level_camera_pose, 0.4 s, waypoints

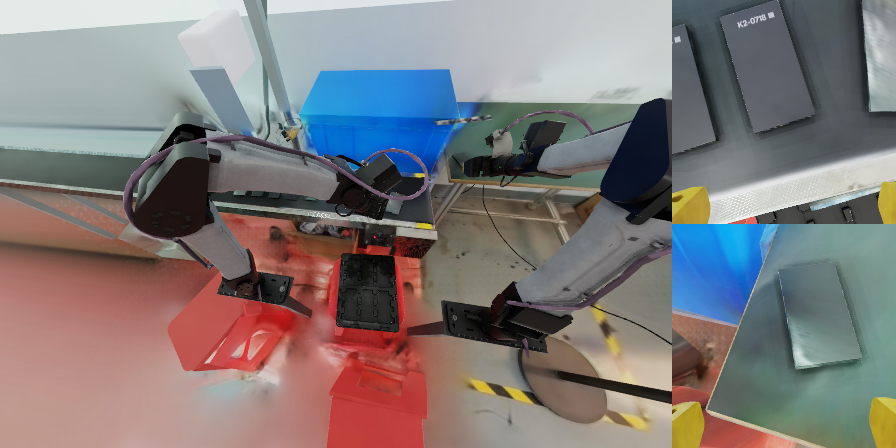R 454 499 513, -10 65 75, 99 0 13, 71. L 51 474 348, 20 84 50, 92 1 -40, 72. Camera 546, -7 86 51, 100 8 0
R613625378490565575599500513071 L513618337520584550592501460072

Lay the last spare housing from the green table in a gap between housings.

R620628384479563574597501526072 L530620337520583552592502461073
